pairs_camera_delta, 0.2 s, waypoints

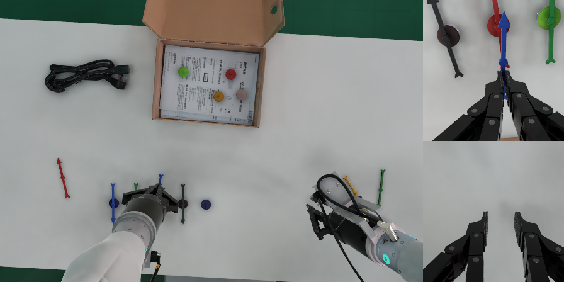R 236 143 791, -18 -9 98, 82 -57 10, 29. L -121 109 797, 1 -16 99, -99 -16 -1, 3. Camera 835, 0 7 -100

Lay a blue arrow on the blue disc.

R: position x=+70 y=-6 z=+1 rotation rx=-0.4 ry=+4.7 rz=+15.9 grip=-4 | L: position x=+62 y=+17 z=-1 rotation rx=+0.4 ry=-0.1 rz=-4.1 grip=-3
